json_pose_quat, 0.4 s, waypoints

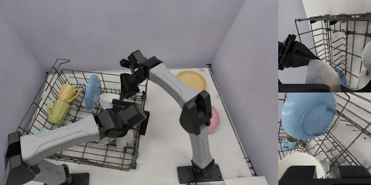R 314 37 191, -4 70 -71, 35 -66 -67, 6. L 257 68 223, 77 -4 -64, -61 23 -75, 62. Camera -105 -21 844, 57 -3 -82, -6 -100 0
{"right": {"position": [0.314, 0.037, 0.191], "rotation": [0.378, -0.908, -0.171, -0.051], "gripper": 0.006}, "left": {"position": [0.257, 0.068, 0.223], "rotation": [0.323, -0.553, 0.716, -0.276], "gripper": 0.062}}

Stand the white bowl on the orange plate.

{"right": {"position": [0.313, 0.038, 0.193], "rotation": [0.382, -0.907, -0.171, -0.051], "gripper": 0.000}, "left": {"rotation": [0.321, -0.556, 0.714, -0.279], "gripper": 0.074}}
